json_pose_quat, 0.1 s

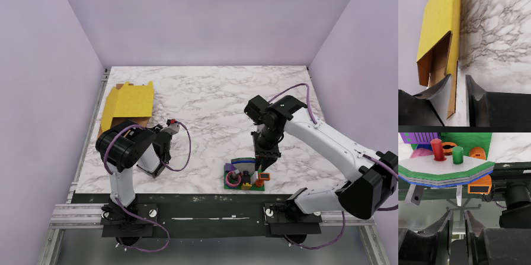R 133 -163 174, -13 4 -99, -8 -100 -3, 18. L 348 269 44, 92 33 -22, 2 -58 -81, 20. Camera -107 49 848, 48 -1 -88, -1 -100 0
{"right": {"position": [0.133, -0.163, 0.174], "rotation": [0.017, -0.997, 0.040, 0.064], "gripper": 0.018}, "left": {"position": [0.348, 0.269, 0.044], "rotation": [0.386, -0.742, 0.243, -0.490], "gripper": 0.020}}

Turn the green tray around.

{"right": {"position": [0.129, -0.164, 0.176], "rotation": [0.017, -0.997, 0.038, 0.070], "gripper": 0.017}, "left": {"rotation": [0.387, -0.742, 0.243, -0.490]}}
